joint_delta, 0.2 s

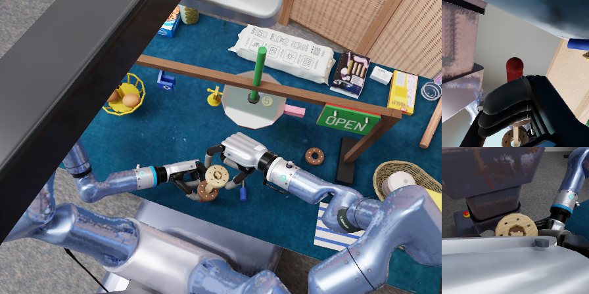R joints 66 -52 -4 -111 -110 52 47, 243 -39 237, -66 39 -64, 43 90 10, 57, tips -23 68 136, -29 143 136, -29 83 76, -47 87 73, -63 88 64. L joints -54 -99 21 -106 64 74 -34, 212 -8 100, -42 -90 7, 87 -42 -26, 18, tips 32 88 132, 37 127 130, 36 85 76, 53 87 71, 70 91 66. Camera 21 -129 1083, 32 13 -94, 36 -93 0

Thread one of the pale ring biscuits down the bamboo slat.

R496490502502505498491454t500500500i500500500 L500500500500500500500482t500500500i500501500
